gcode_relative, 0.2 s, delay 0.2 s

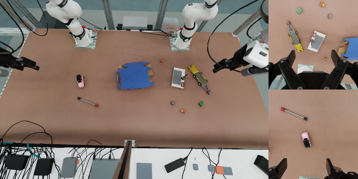R 565 -530 435, -13 2 -99, 2 -100 -3, 83. L 561 490 444, -2 3 -100, 15 -99 -3, 89. Camera 839 28 932, -32 0 -95, -2 100 1

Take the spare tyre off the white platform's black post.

T1 G91 G1 X-10.1 Y8.8 Z-21.8 A1.8 B-0.8 C0.4 S77.3
T2 G91 G1 X-11.4 Y-1.2 Z-23.8 A2.0 B-1.8 C3.9 S81.6
